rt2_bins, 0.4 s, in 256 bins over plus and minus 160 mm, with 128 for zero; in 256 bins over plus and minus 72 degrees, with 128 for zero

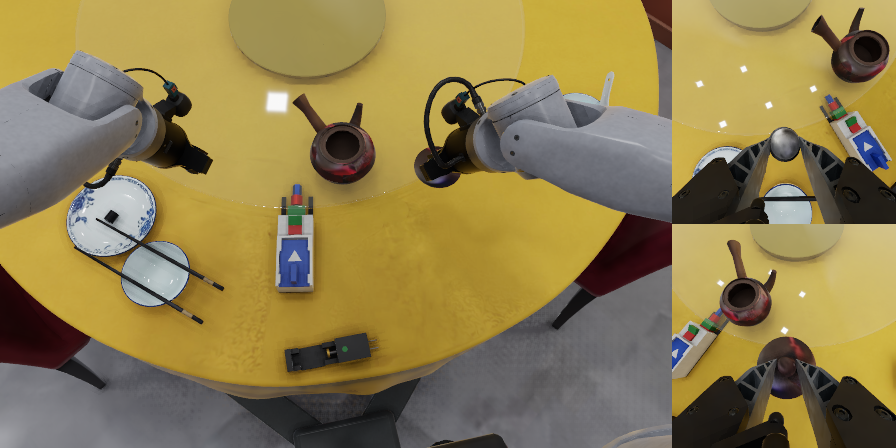R 461 -221 160, 40 14 -91, 34 -94 0, 22. L 531 170 159, 24 -20 -95, -64 -77 0, 34. Camera 104 19 856, 37 -7 -93, -19 -98 0

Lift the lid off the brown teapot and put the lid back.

0 127 128 127 128 128 128 238 134 67 124 128 128 128 186
